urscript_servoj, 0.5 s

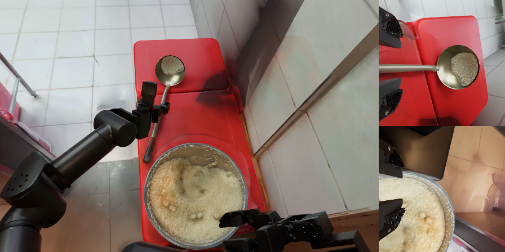R joints 45 -42 -32 -160 -2 22 83, 175 -158 215, -1 66 -75, 98 17 13, 34. L joints -63 20 -71 -66 81 27 34, 691 48 99, 75 -16 -65, -21 -98 0, 49. Camera 154 4 931, 45 -10 -89, -5 -100 8
servoj([0.7787, -0.7416, -0.5573, -2.7912, -0.0339, 0.3899, 1.4569]) # right
rq_move(151) # right
servoj([-1.1014, 0.3517, -1.2449, -1.1511, 1.4197, 0.4762, 0.5950]) # left
rq_move(104) # left

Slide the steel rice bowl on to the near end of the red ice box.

servoj([0.7910, -0.7590, -0.5686, -2.7926, -0.0497, 0.3905, 1.4361]) # right
rq_move(150) # right
servoj([-1.1074, 0.3568, -1.2403, -1.1561, 1.4242, 0.4807, 0.5976]) # left
rq_move(101) # left
